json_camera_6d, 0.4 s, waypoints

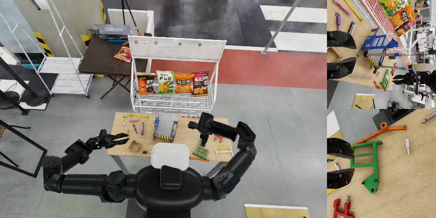R 312 272 1391, 11 67 73, 48 -68 56, 23. L -254 202 1294, 82 -9 57, 41 79 -46, 24. Camera 1408, 3 -52 -85
{"right": {"position": [0.312, 0.272, 1.391], "rotation": [-0.871, -0.287, 0.398, 0.478, -0.680, 0.556], "gripper": 0.023}, "left": {"position": [-0.254, 0.202, 1.294], "rotation": [0.405, -0.610, -0.681, 0.405, 0.787, -0.465], "gripper": 0.024}}

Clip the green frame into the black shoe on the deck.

{"right": {"position": [0.330, 0.296, 1.413], "rotation": [-0.882, -0.221, 0.416, 0.432, -0.732, 0.527], "gripper": 0.023}, "left": {"position": [-0.254, 0.202, 1.294], "rotation": [0.405, -0.610, -0.681, 0.405, 0.788, -0.464], "gripper": 0.024}}
